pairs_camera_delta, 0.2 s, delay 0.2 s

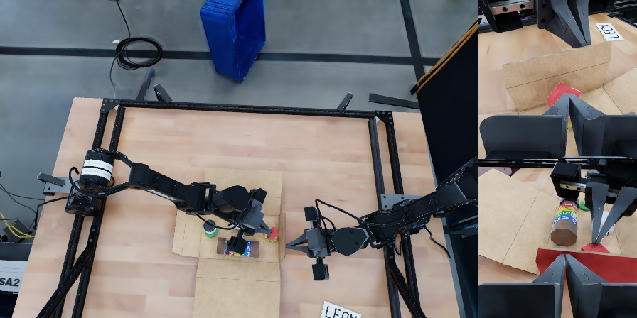R 140 239 891, -88 23 42, -6 -92 38, 0. L 82 206 926, 81 48 34, -37 86 -34, 0. Camera 992, 1 -38 -92

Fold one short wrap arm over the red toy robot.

R: position x=-22 y=-2 z=-1 rotation rx=-0.1 ry=-0.3 rz=+0.2 | L: position x=-3 y=+3 z=+7 rotation rx=+0.1 ry=-1.2 rz=+0.4
